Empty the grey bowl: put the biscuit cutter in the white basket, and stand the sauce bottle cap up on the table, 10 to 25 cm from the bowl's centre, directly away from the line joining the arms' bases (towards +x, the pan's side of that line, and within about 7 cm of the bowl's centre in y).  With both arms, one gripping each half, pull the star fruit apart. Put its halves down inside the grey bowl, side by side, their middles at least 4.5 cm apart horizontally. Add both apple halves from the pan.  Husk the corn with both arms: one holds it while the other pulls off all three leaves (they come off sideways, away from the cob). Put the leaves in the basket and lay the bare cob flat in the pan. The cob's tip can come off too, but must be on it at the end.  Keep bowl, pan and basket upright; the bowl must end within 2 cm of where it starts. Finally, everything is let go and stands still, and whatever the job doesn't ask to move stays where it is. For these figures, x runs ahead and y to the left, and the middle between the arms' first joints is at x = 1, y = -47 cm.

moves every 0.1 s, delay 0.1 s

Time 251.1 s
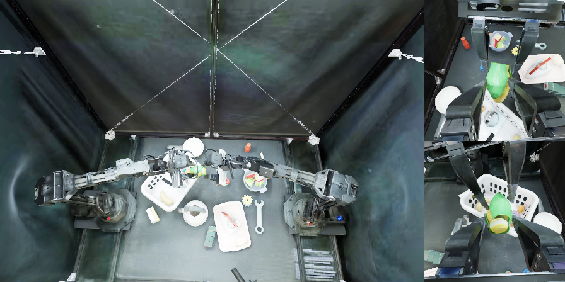C563 R489745339415552503504500600043 L486741341579558520519508402033

R499500504 L495472498
R499500505 L494471496
R499500505 L494474496
R499500505 L495478496
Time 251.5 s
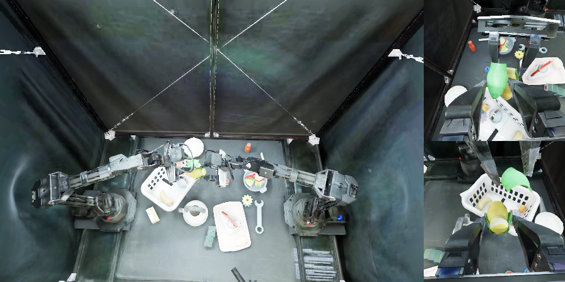C563 R489746338415553503503500600043 L483732343579557521521508402033

R499500505 L498487495
R499500505 L502493494
R499500505 L504497494
R499500505 L504498494
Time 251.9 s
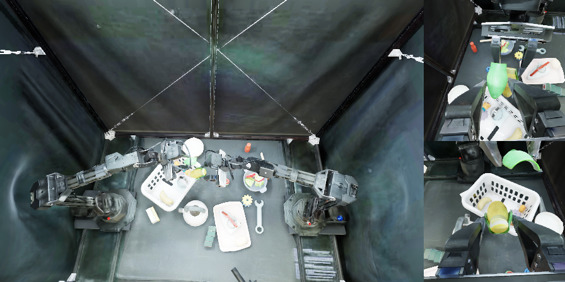C563 R489746338415553503503500600043 L481728343579557522521508402033

R499500505 L504498494
R499499504 L504498494
R500499504 L504497494
R500499503 L504499494
R499499503 L503500495
R500499503 L502501497
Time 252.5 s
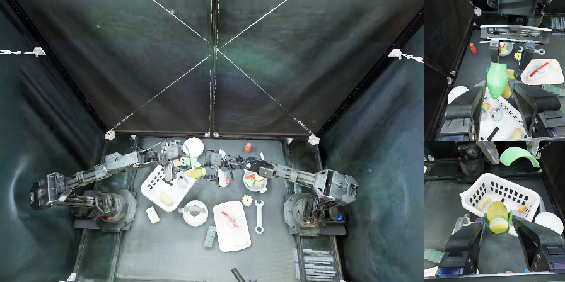C563 R489746338415553503503500600043 L482727342580556521520508402033

R500499503
R500499503
R500499504
R500499503
R500499503
R500499503
R500499503
R500499503
R500499503
R499499502
hold
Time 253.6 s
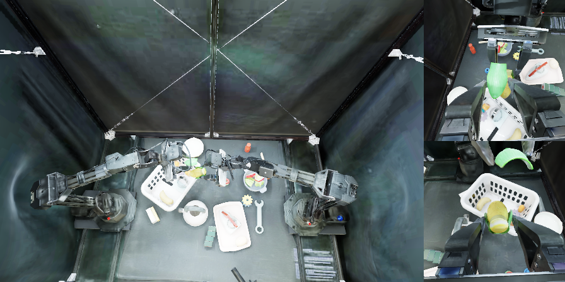C563 R489746339415553503504500600043 L482727342580556520519508402033

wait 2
R499498500
hold
L490511505501502505490
L480522510502504511490
R499498500 L482520511501502510490
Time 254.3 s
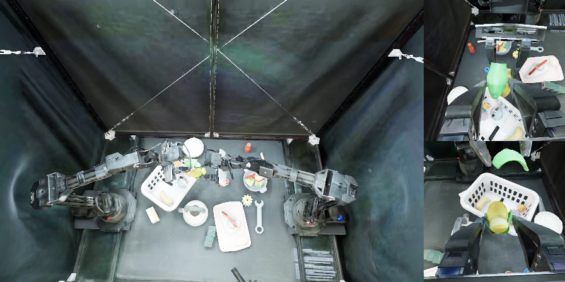C563 R489746339415553503504500600043 L481729342579559519516511402032

L477521511500502511490
L473524509500504513490
L473523509499504512490
L470523507498505512490
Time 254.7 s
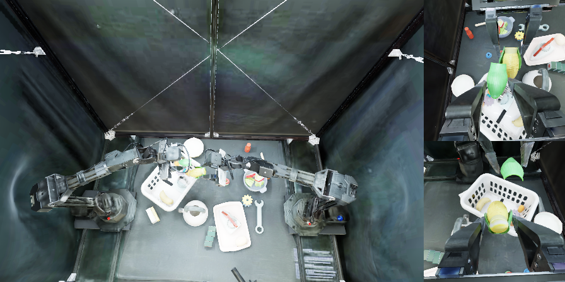C563 R489746339415552503504500600043 L475736345572568517510514401032

L467524504497508513490
L471521503497506511470
R500500499493504500490 L471522501496507510490
R500500500488507500490 L468525497496510511500
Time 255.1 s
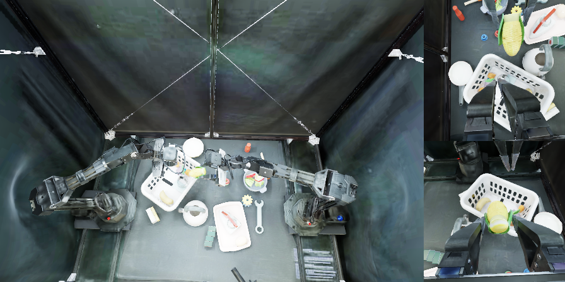C563 R489746339415552504504500600043 L465744347562578510499514401000

R500500500500500500490 L500500500500500500500
R500500500500500500490 L500500500500500500500
L502499497
L496502500
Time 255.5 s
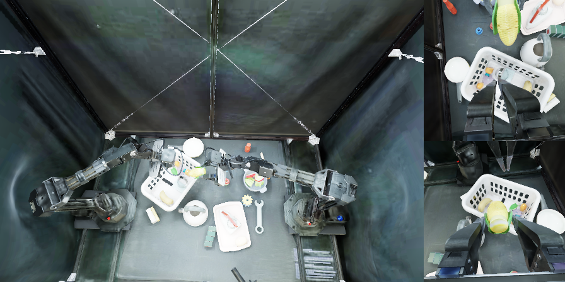C563 R489746339415553504508506599043 L462747347558581506491513401000

L497501501
L498501502
L498502502
L498501502
R505497500 L494514508501501503540
R510493500 L490527514503503506540
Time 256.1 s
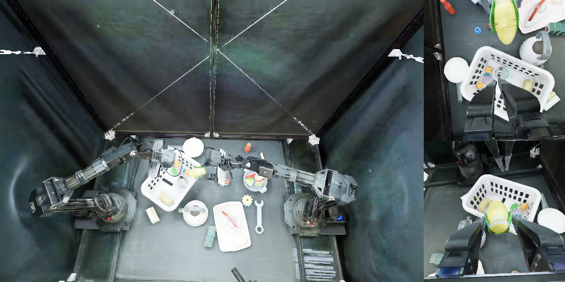C563 R489746339415553504509507599043 L461748347558582505489514402005

R510493500 L490525513502502506538
R512494499 L487528513502503506518
R513495499 L485533513502504507506
R514495499 L483537515502504508500
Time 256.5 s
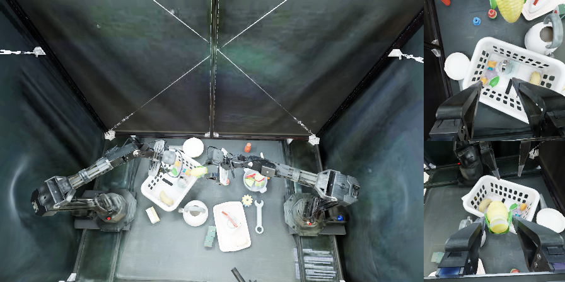C563 R490744339415552504509507599043 L459755350553584506484517403047

R511497500495503500490 L482539515502505509500
R508500499490506500490 L481540513503506510500
R505502499488507500490 L481539512502506510500
R505502499479512500490 L484540510503507512500
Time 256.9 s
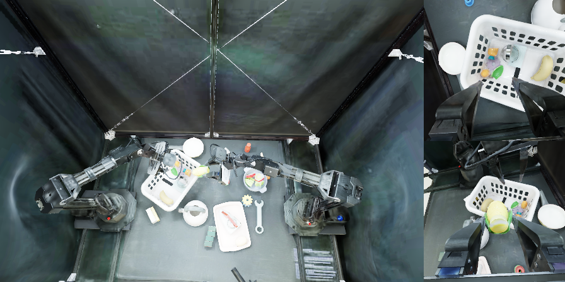C563 R493742339414552504513514598043 L453769356544590506473520406047

R504502499471517500490 L487542510504509514500
R504502500478513500490 L491530506503507511500
R504502500477514500490 L495528504503508512500
R504502500474516501490 L498528503504510512500
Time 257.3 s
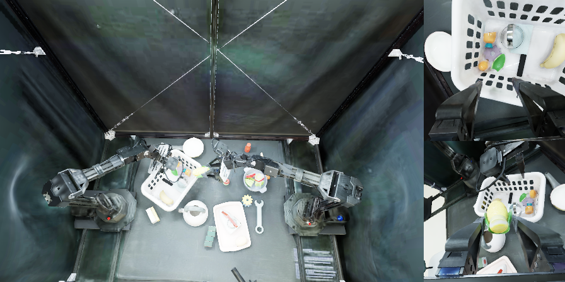C563 R493742339415552503529543586043 L450780359532594507462520410047

R504502500478513500490 L500523502503508510500
R504502500481512500490 L501519502503507508500
R504502500481512500490 L502516502503507508500
R504501500483511500490 L503514502504507507500
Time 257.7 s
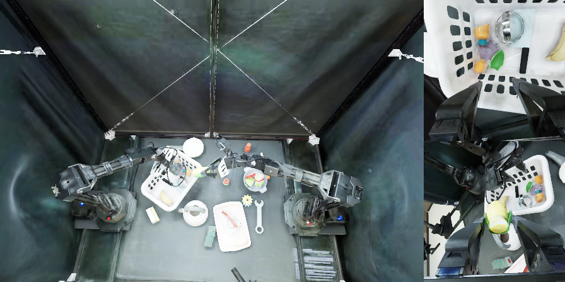C563 R493742339415552504542565563043 L450789360521597509450518415047

R504502500486508500490 L503511502504505506500
R504502500491505500490 L502507502502503504500
R505502500490506500490 L502506502502502503500
R504503499487508500490 L502505502502503503500
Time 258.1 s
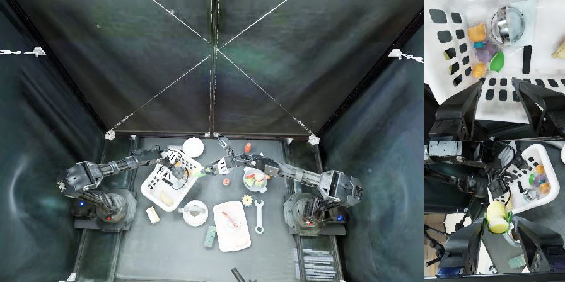C563 R493742339414552504547575546043 L451793361515598511443518420047

R505503499485509500490 L503506501502503503500
R504502500485509500490 L502506501502503503500
R504502500487508500490 L502505502502502502500
R505501500480513500490 L501502501
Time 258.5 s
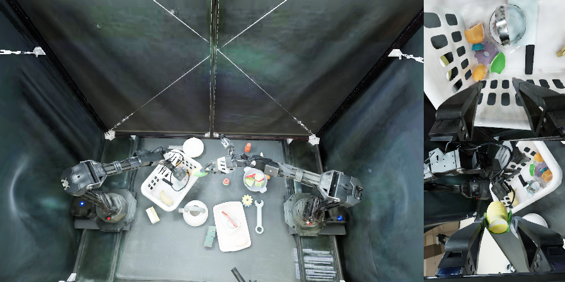C563 R493742339415552503551582525043 L452796361512598513439517423047

R505502500471518500490
R505501500466521501490
R504501500465521501490
R504501500465522501490
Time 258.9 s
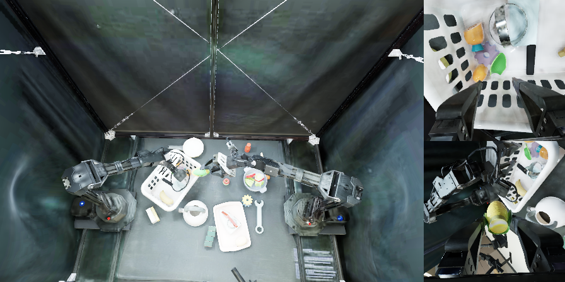C563 R493743339415552504550584480043 L452796361512598513438518423047

R504502500465521501490
R505502499472517501490
R504502499478513500490
R504501499489507500490
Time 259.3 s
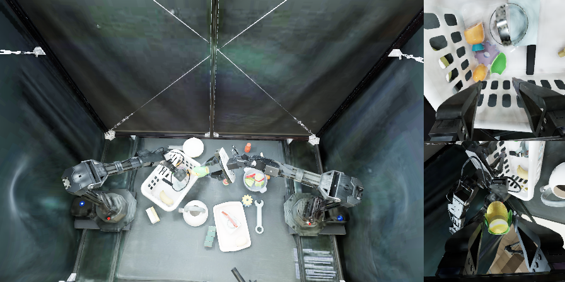C563 R493743339415552504538567436043 L452796361511598513439517423047

R504502499496502500490
R504502498
R504502499
R504502499
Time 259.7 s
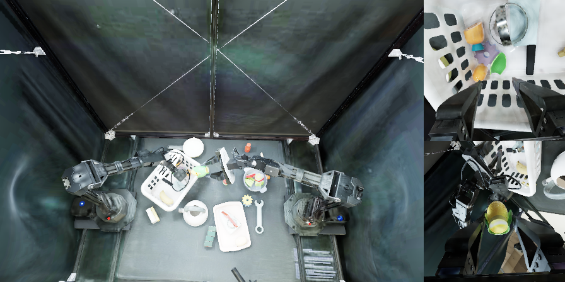C563 R493743339414552503534562429043 L452796361511598513439517423047

R505502499
R505502499
R504501499
R504502500
R504502500
R504502500
R504502500
R504502500
R504502499
R502502499
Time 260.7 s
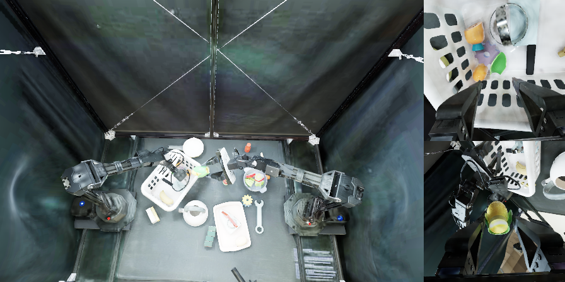C563 R494743339414552503535562430043 L452796361511598513439518423047

R501502499
hold
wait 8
L503507498496501500500
L505515495492501499500
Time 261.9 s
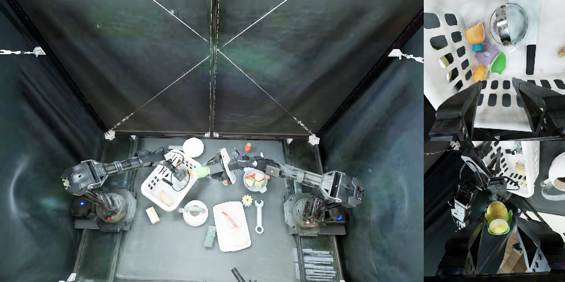C563 R494743339415552503535562430043 L452796361512598513439517423047

L506521493491501499500
L505523495491499499500
L502521497494499500500
L501519499496499500500
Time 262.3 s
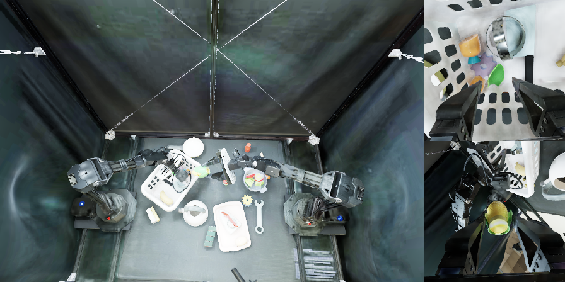C563 R494743339415552503535562430043 L455801359513599505437512423047

L499517500
L497517501
L494514498
L490513494
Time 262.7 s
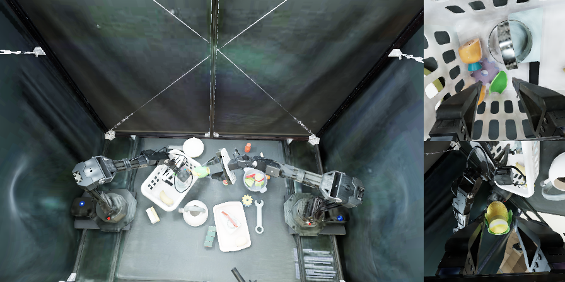C563 R494743339415552503535562430043 L456805359515599503438511423047

L489510492
L489508491
L491505492
L492503492
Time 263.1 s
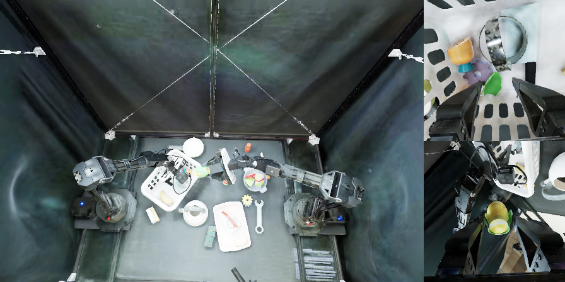C563 R494743339415552503535562430042 L454808357514599502438510422047

L492503491
L492503491
L494503494
L495503496
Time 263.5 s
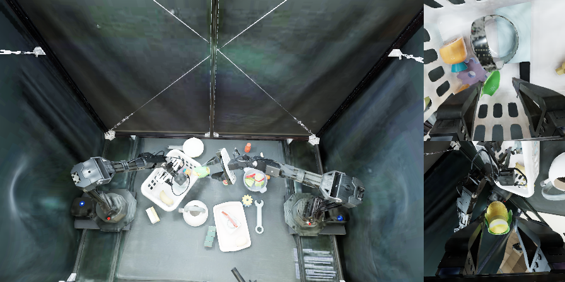C563 R494743339415552503535562430042 L452808356514599502438510422047

L497503496
L496503496
L496503496
L496502497
L496502497
L497502496
L496503497
L496503497
L496503497
L496503497
L496503497
L497502497
L498501498
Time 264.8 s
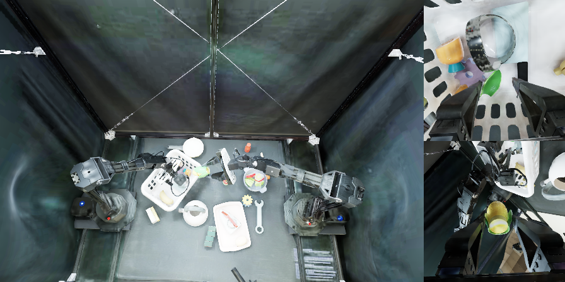C563 R494743339415552503535562430042 L452809355513599502438510422047

hold
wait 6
L501500501500500500495
L501500502500500500495
L501500503500500500490
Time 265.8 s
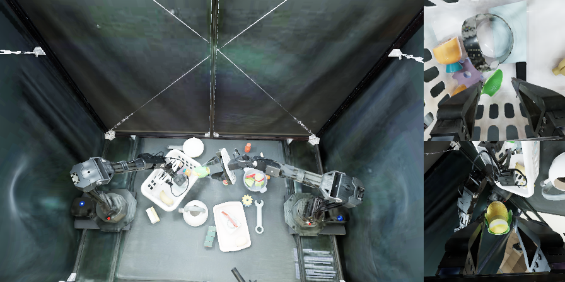C563 R494743339415552503535562430042 L451809355513599501438509422045

L502500504500500500490
L502499504500500500490
L503499506500500500490
L502500506500500500490
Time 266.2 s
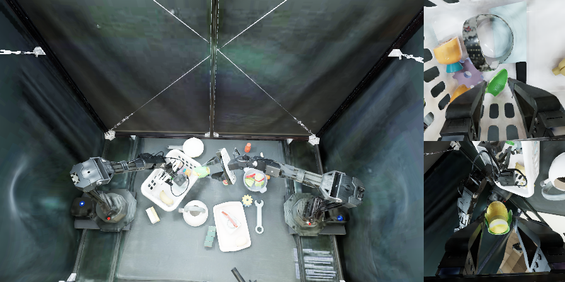C563 R494743339415552503535562430042 L451809355513599501438509422031

L502500507500500500490
L502501507500500500490
L502501506500500501491
L501501506500500501491
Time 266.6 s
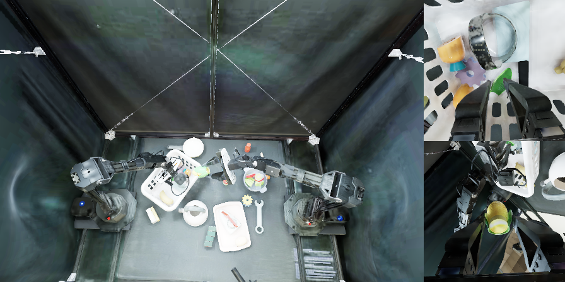C563 R494743339415552503535562430042 L452808356513599501438510422017

L501501504500500501493
L501501504
L501502504
L500502504
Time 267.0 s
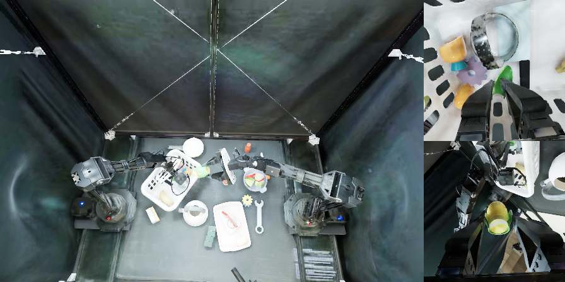C563 R494743339415552503535562430042 L452808356513599501438509422009

L501502504
L501502504
L501502504500500500495
L501502504500500500495
L501502504500500500495
L501502503500500500495
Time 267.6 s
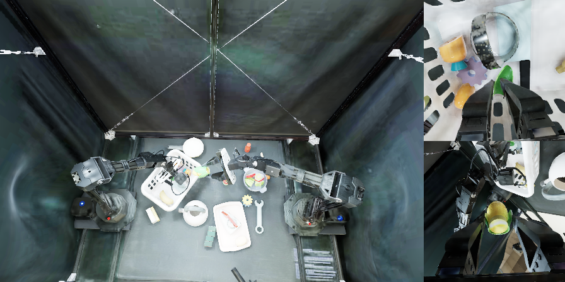C563 R494743339415552503535562430042 L452808356513599501438509422007

L501502503500500500495
L501502503500500500505
L501502503
L501502503
L501502503
L501502503
L501502503
L501502503
L501501503
L501501503
L501501503
L501501503
L500501503
L500500503
L500499503
L500498503
